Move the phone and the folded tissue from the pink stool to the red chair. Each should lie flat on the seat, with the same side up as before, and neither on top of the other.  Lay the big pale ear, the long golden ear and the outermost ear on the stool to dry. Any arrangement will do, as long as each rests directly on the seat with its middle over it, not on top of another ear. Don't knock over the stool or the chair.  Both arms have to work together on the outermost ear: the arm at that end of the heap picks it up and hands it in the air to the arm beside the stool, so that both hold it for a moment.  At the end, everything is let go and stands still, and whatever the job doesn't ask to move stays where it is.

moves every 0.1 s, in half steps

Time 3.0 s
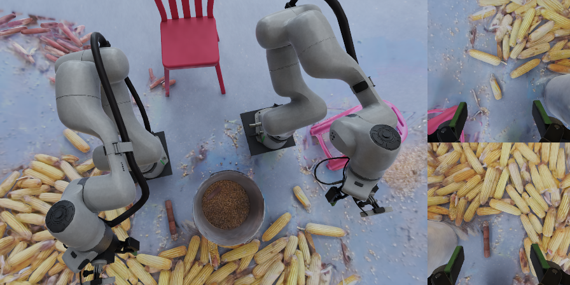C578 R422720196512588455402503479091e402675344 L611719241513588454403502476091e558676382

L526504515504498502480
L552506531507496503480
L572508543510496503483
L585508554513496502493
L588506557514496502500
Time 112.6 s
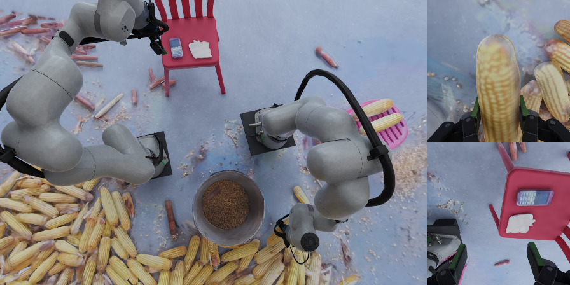C578 R447722395525597506477500597084e387654279 L585825205500600500566500425052e590668272

L557360589500510500490
L548390576498508499490
L559390586499508497490
L562390594499510497490
L571382602498512499490
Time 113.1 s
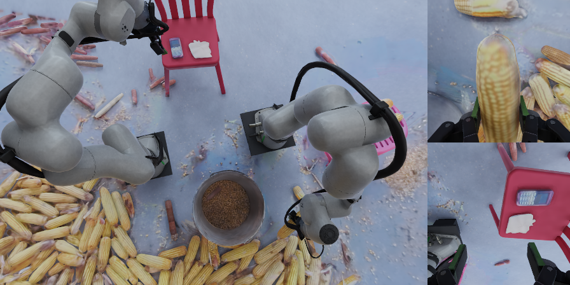C578 R447722395525597506477500597084e387654279 L594808215499600501563502423052e587656291

L580372607496512498490
L557398585495510497490
L557398585495510496490
L558396587495510497490
L570386595496510500490
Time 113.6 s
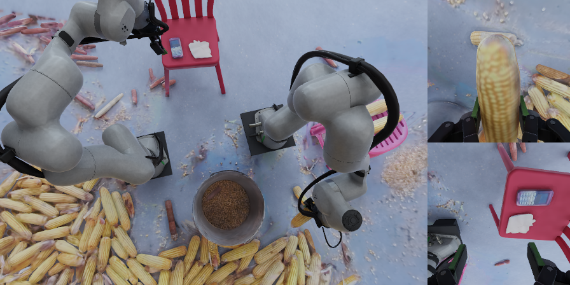C578 R447722395525597506477500597084e387654279 L607791229500600503559502419052e577649312

L578376601494510499490
L577372603493512501490
L573374602491512500490
L570376600491514500490
L571388598492514498490
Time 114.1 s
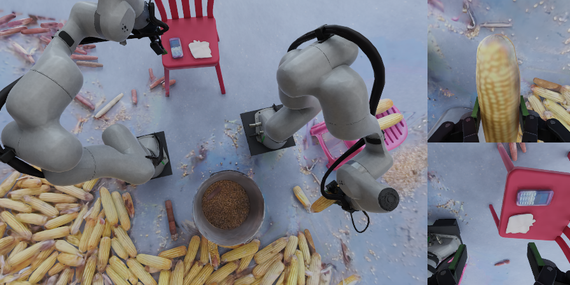C578 R447722395525597506477500597084e387654279 L625769248499600503556503417052e565650334

L573396597495514497490
L570412586495514497490
L565426573494514499490
L559436562494512499490
L560446560496512500490
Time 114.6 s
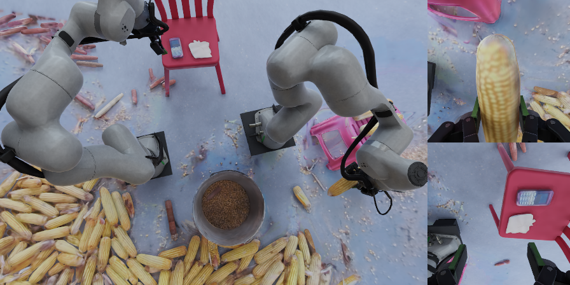C578 R447722395525597506477500597084e387654279 L639756263500600501552501415052e558653343

L563450559496512500490
L564454557496514500490
L565458558496514500490
L568462557497514501490
L568466557497512501490
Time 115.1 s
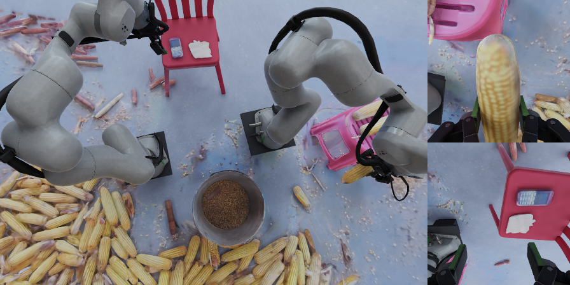C578 R447722395525597506477500597084e387654279 L651749275501600501549501413052e558653344

L573472555497512501490
L576478554497512501490
L576482554497512501490
L578486555499514502490
L581490554499514502490
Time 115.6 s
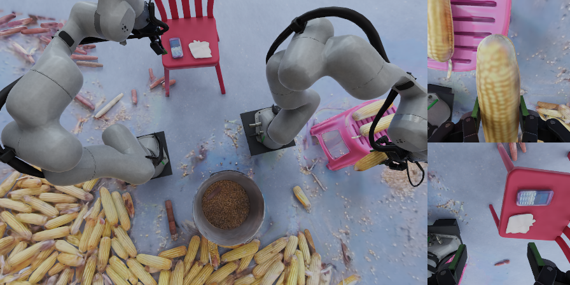C578 R447722395525597506477500597084e387654279 L664747287501600501546500411052e562652342

L581492552499514502490
L584492551497512501490
L586492552497512501490
L588494553497512501490
L590496554498512499490
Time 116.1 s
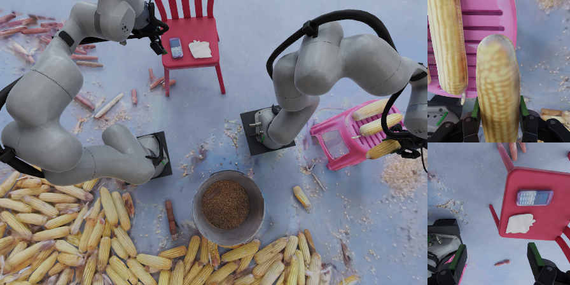C578 R447722395525597506477500597084e387654279 L677747297499600501544501410052e568650339

L590500552498514499490
L589502549496514498490
L579528540497512496490
L567552527496510498490
L552566516495508497490
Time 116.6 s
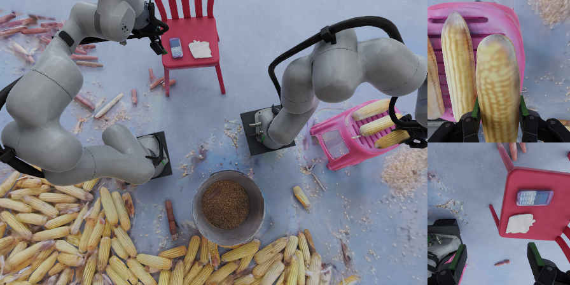C578 R447722395525597506477500597084e387654279 L690751308499600503540503408052e579649333

L538550505494508499490
L525546494492506498490
L516538490492506498490
L513536486490506497490
L509534486490506497490
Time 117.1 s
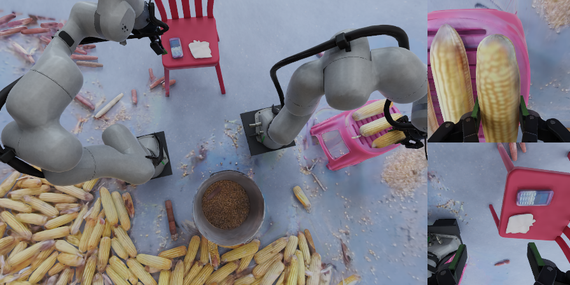C578 R447722395525597506477500597084e387654279 L694761310498600505539505408052e586649329

L504530487488506497490
L502524486489504495490
L502520486489504495490
L502518487488504497490
L502518487488504497490
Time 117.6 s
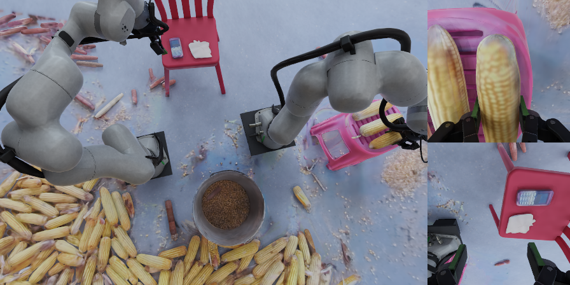C578 R447722395525597506477500597084e387654279 L694765310498600504539505408052e588649327

L502518487490504497490
L502512486490504497490
L502506486490504497490
L502502486488504497490
L502502486488504497490
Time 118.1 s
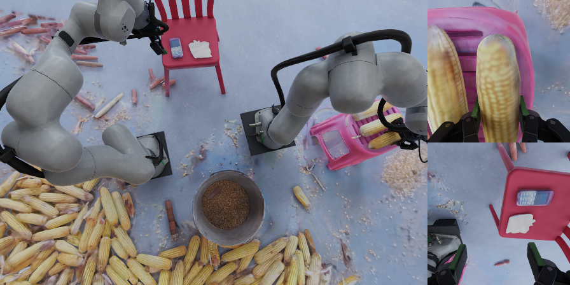C578 R447722395525597506477500597084e387654279 L694767310498600504539504408052e589649327

L502502486490504497490
L502502487493504497490
L501502489495502497490
L501502489
L498502490
